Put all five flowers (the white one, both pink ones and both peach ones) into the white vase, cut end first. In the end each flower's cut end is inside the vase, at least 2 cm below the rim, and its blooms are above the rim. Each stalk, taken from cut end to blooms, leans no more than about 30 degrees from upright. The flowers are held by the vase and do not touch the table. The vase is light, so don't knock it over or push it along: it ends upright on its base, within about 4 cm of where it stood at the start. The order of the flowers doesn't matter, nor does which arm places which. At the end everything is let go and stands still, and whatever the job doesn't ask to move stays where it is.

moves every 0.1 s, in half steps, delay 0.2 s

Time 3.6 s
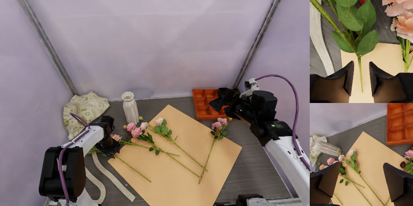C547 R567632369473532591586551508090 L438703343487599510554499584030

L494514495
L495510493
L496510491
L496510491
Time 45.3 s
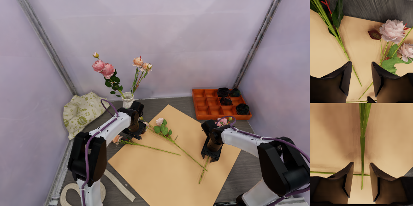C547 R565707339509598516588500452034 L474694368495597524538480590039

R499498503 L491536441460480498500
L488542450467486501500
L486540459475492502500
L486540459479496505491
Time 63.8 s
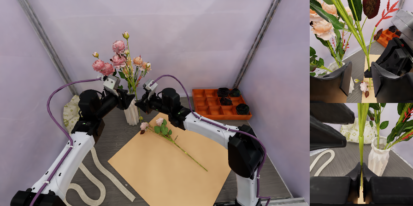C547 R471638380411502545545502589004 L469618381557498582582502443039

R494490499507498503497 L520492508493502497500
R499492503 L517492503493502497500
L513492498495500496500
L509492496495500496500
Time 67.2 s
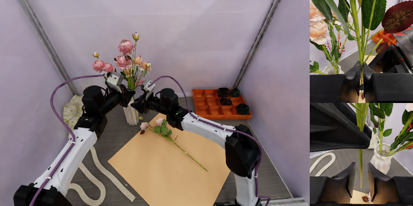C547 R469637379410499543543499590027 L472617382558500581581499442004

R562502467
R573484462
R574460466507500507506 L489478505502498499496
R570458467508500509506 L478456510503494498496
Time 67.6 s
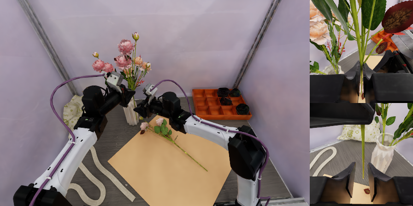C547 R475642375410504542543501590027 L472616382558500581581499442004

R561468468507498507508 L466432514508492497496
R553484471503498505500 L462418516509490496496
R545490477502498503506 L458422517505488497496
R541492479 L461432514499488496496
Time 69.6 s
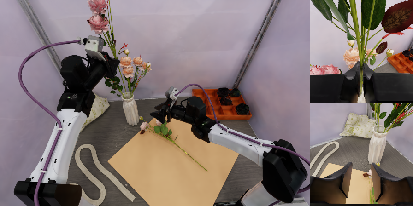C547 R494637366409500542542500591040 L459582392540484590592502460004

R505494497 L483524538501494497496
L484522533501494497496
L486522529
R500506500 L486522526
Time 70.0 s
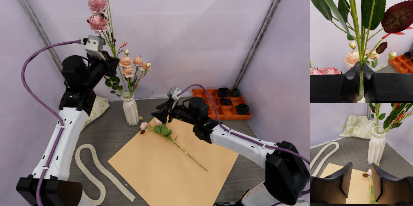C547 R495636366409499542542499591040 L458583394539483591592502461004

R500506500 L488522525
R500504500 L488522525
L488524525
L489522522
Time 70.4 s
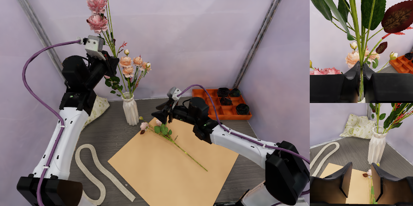C547 R495637365409499542542499591040 L458582394538482591592502462004

L491518516
L496506505
L499494498
L499490496
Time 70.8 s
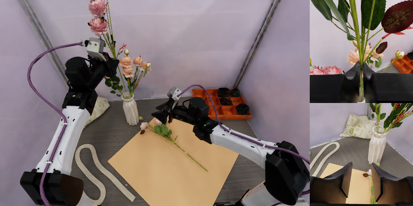C547 R495637365409499542542499591040 L456587398536484592593500463004

L501492494
L501494497
L501494494
L502494496
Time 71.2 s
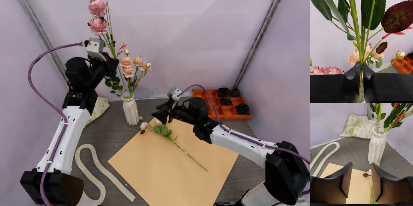C547 R495637365409499542542499591040 L456586398536483592593501463004

L501494497
L501494497
L501494497
L501494497
L502494496
L501494497
L501494497
L501494497
L501496497
L501496497
L501496497
L501498497
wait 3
R529498500500510500500 L501524502
R558494499500520500500 L503550508
R585492497500530500500 L503574512499500503496
R601486499500536500500 L502584518
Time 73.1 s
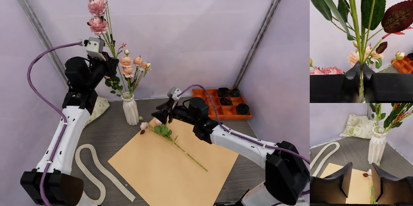C547 R497637365410499544544500590040 L456587398536483592593501463004

R600486502500538500500 L502580518
R599498503497540499500 L503572515508500504496
R598510506496540498500 L505568514509500503496
R598516506493540497500 L506566515511500505496
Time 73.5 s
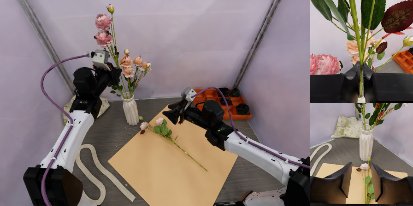C547 R512631364418496558558498582040 L457602400537487592593499463004

R601514506493540497500 L508564519507500507496
R601510506493540497500 L514570524504500509496
R602512503493540497500 L516580530499500513496
R600514504493540497500 L518600536491498516496
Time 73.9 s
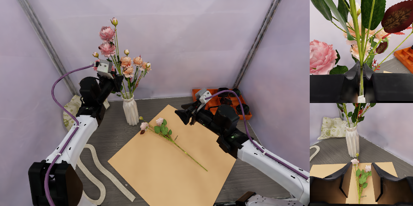C547 R526630363430496571572498570040 L457610401537486592593501463004

R600518504492538498500 L521614534487498516496
R600520504492538498500 L521616531487498516496
R599520503492538498500 L515614526489498515496
R598520501492538498500 L509612523490496514496
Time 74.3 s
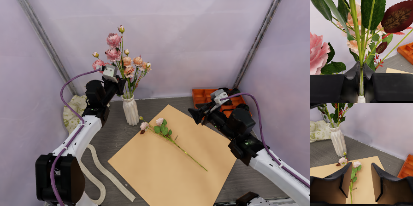C547 R539628363442495582582498558040 L458619405537490592593505463004

R598520501491538497500 L505610521493496512496
R600520502491538497500 L505606518495496511496
R600522502489538498500 L506600515497498509496
R598524501490538500500 L505596514497498509496
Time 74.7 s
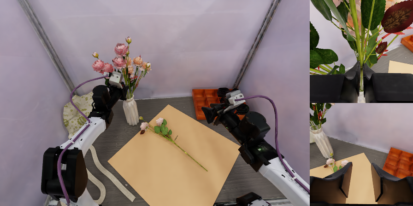C547 R556626363460494592592499540040 L459633408537497593593508464004

R598524501490538500500 L506570508499500506496
R595524501490536500500 L505550507
R598522501490536500500 L505534504
R597518499490536500500 L505528504
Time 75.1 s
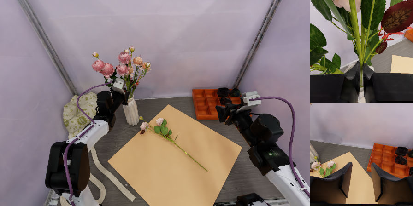C547 R571625362478495597598499522040 L459642409536500593593509464004

R579516499493530500500 L507532503
R562512502493524500500 L507534503
R547508502496518501500 L506534501
R540506502496516501500 L506526501
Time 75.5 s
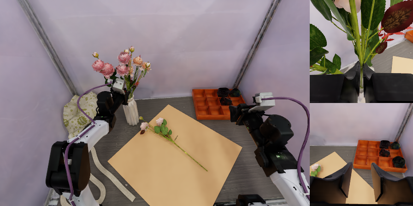C547 R584626362494497600600499506040 L459642409536498593593510464004

R537500501498514501500 L503510501499498503516
R533500502498512501500 L500498500501498502516
R530496501500512500500 L498494501501498502514
R527494501500510500500 L497492499
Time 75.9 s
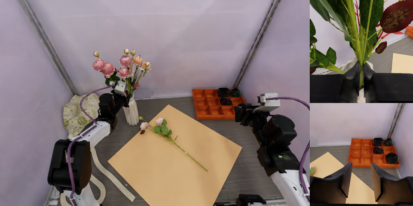C547 R589627362501499600600499499040 L460646409537499593593511464018

R524494503500510500500 L489492473
R526492502500510500500 L481488448497500499500
R521492503500508500500 L476494422493498497500
R521490503502508499500 L475500410488498496500
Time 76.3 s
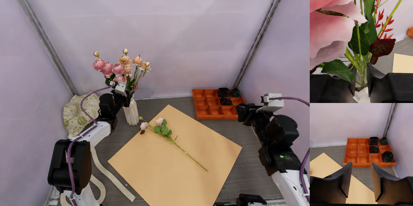C547 R592627361505499600600499495040 L460646408536498593593511465019

R518488502503508501500 L484520419480492492500
R517486503503508501500 L490540429472488488500
R516486501503506501500 L504562442464484483505
R517486503503506501500 L513578448459480482505
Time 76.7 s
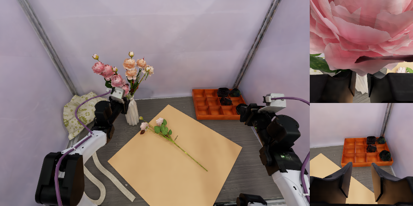C547 R594627361507500600600499493040 L457647396534502594594509466019

R516486501503506501500 L525582451456478479506
R512486504 L525580451455476480500
R509486503503504501500 L522574451454472478500
R509484503 L522570451454470478500
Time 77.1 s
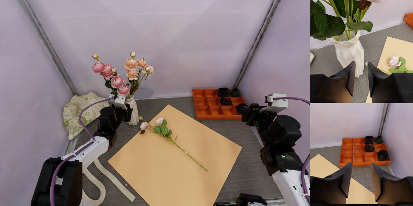C547 R596627361509500600600499491040 L462660389527518595596497473026

R507484503 L526568449454468478505
R505484504 L530568448451468478505
R504484502 L534566447451466478506
R502484503 L538562450449466479500
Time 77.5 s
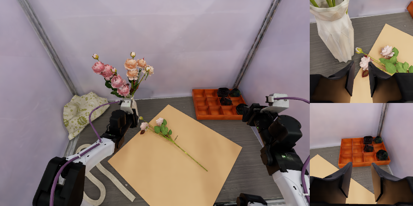C547 R597627361511500599599499489040 L468670383519534592598485485030

R502484503 L543554456449464479500
R502486503 L547554458449464479500
R501488502 L547554456449462482505
R501496502 L549552452447462483505
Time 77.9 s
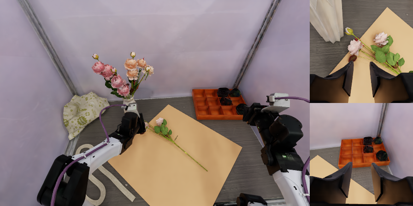C547 R597625361511498599599499489040 L477678377513551585597474501032

L552546452445462484506
L554542451445462484500
L553538449447462486500
L552538445445462487500
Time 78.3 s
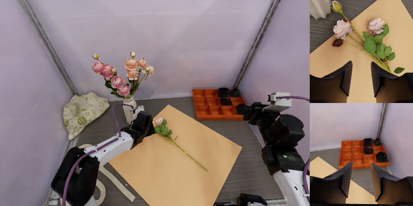C547 R597624361511498599599500489040 L489684373509568573593467519039

L554534444444462490500
L555528446444462490500
L558526446444462490500
L560524442442464489500
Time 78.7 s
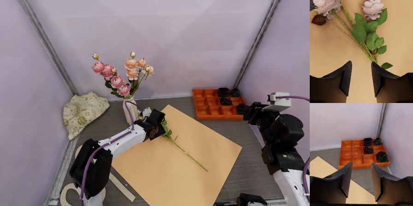C547 R597625361511498599599500489040 L501689369506581559586466538039

L558524443442466489500
L557522442440466490500
L548528446444470492500
L540534449448472494500
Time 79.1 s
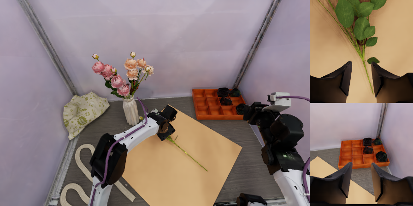C547 R598625361511498599599500489040 L513692367506590543577469555039

L521546452456478499500
L506550459464484500500
L496544466472488502500
L495534475479490502491
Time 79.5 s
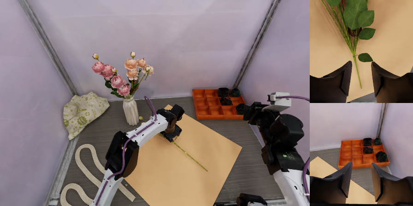C547 R598625361511498599599500489040 L521699365507596529570475567039

L494526480484492501491
L492522484487494502493
L494522487488496501500
L491524487488496501500
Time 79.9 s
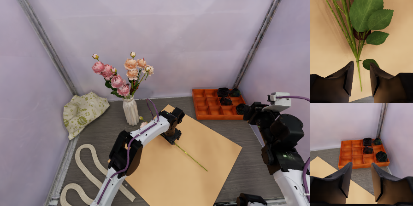C547 R598625361511498599599500489040 L521703364506597525569478569031

L491526487487496502500
L487528485488496503500
L489526483488496503500
L489518483488496503500
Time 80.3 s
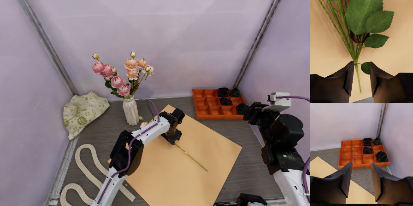C547 R598625361511498599599500489040 L522706365507597525569478569030

L486512483488496503500
L486510483488496503500
L486508483488496503500
L488508482488496503500
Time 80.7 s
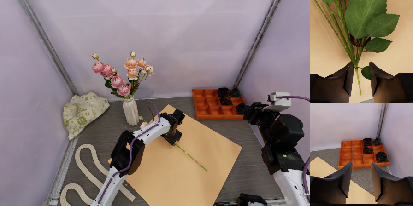C547 R598625361511498599599500489040 L522707365507597525569478569030

L488508482489496502500
L489504483491496504500
L489500488492498503500
L490500492
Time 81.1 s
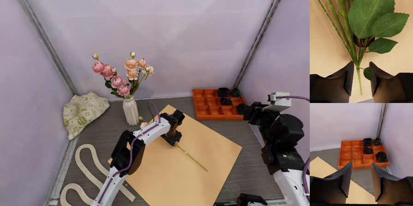C547 R598625361511498599599500489040 L522708363507597522568480570030

L493498497
L498498504
L500498507
L502498506
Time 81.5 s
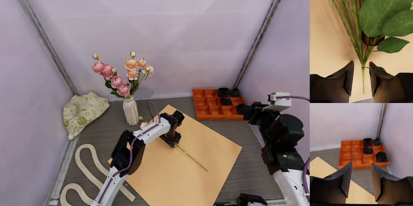C547 R598625361511498599599500489040 L521709361505598518568483571030

L502496506
L503494505
L503496505
L503496505
L502498503
hold
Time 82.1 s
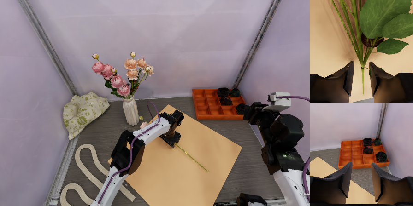C547 R598625361511498599599500489040 L521708362505598519568483571030

hold
L501498502503500501470
L501498502503500501470
L501498502503500501480
L501498502503500501493
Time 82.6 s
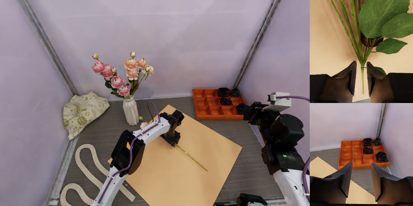C547 R598625361511498599599500489040 L521708362505598519568483571014

L499464498504500499493
L497430495504500499493
L485402479512504499493
L474376465519506496493
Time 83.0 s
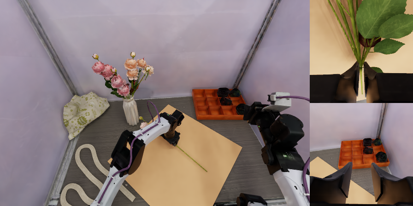C547 R598625361511498599599500489040 L521708362505598519568483571008

L458374446528508495493
L454384439535510495493
L461406442540514495493
L463428450543514495493
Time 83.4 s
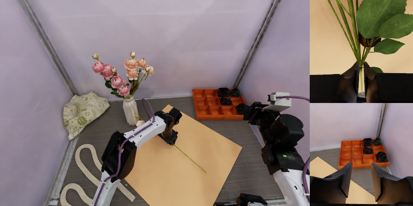C547 R598625361511498599599500489040 L516696356506597523568479570008

L456432453547516497493
L448424453553516496493
L441406453557518495493
L438394455563518493493
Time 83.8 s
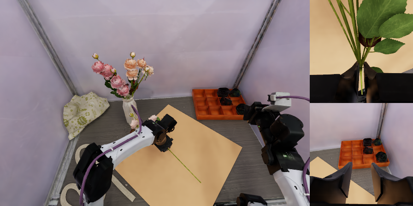C547 R598625361511498599599500489040 L508686345509592537572468561008

L434390463563518493493
L427394465563518496493
L425398471560518500493
L421400474560518503493
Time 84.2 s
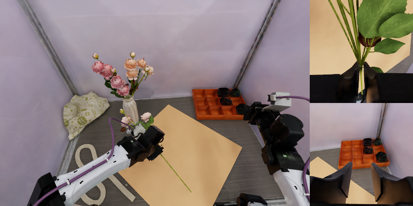C547 R598625361511498599599500489040 L496670334518577561575449542008

L421398476559518505493
L419400480559518508493
L418400486557516509493
L415402493556516510493
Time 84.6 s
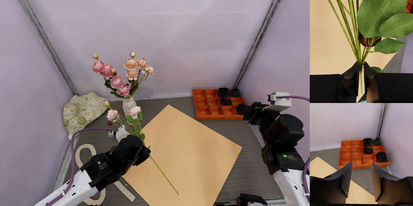C547 R598625361511498599599500489040 L484653328527557578576438519008

L417404499554516512493
L424404499554520512493
L433402502554526512493
L445398504553530514493
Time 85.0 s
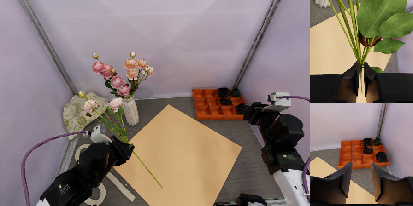C547 R598625361511498599599500489040 L467637326526535590577437502008

L452390511556536515493
L464376510561542514493
L474362518568548514493
L484360523572552516493
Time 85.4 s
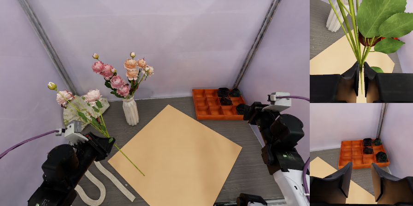C547 R598625361511498599599500489040 L450626329522519596581442493008

L492368537570554520493
L490374546569550523493
L495386549565544524493
L497396548561536522493
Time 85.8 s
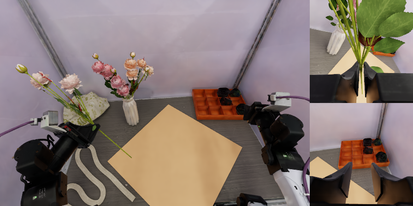C547 R598625361511498599599500489040 L441611337533496594581450470008

L498406547558528521493
L496410547558522521493
L494414552557516519493
L497418556554514519493
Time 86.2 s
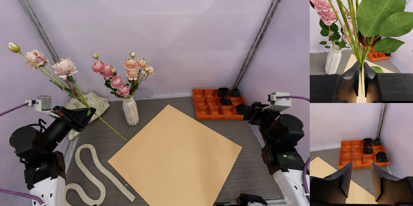C547 R598625361511498599599500489040 L438603349546481586577461450008

L502428559550512517493
L509432559548512518493
L511442563547510516493
L509450566543508514493
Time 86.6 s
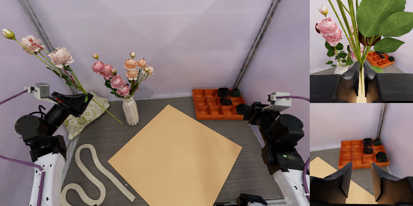C547 R598625361511498599599500489040 L435598362552469580576474441008

L508458540534504508493
L506458537532502507493
L506458530531500506493
L506456537531502506493
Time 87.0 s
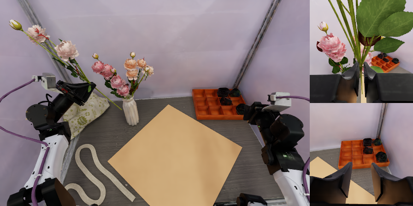C547 R598625361511498599599500489040 L435596372557463573574485435008

L503470529523500501493
L502476525517500500493
L504474519517498500493
L505470518517500500493
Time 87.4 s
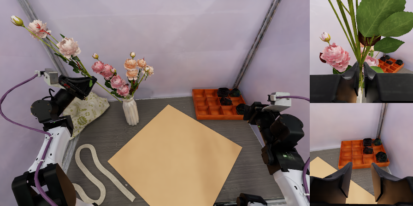C547 R598625361511498599599500489040 L435594378559459569573492432008

L504474519516498499493
L501480519513498498493
L502482518513498498493
L501478516514498500493
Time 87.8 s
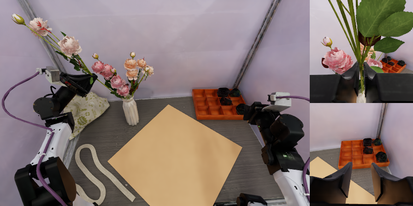C547 R598625361511498599599500489040 L435593381560456567573496432008

L503478515513498498493
L502480511512498499493
L503482505511498498493
L503482501508498497493
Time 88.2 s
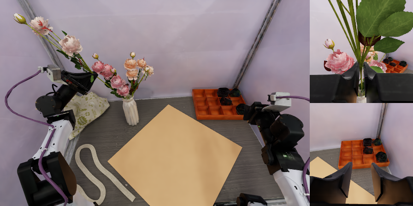C547 R598625361511498599599500489040 L435592383561455565572498431008

L503482501508498497493
L503484501508498497493
L503484501508498497493
L503486501506498498493
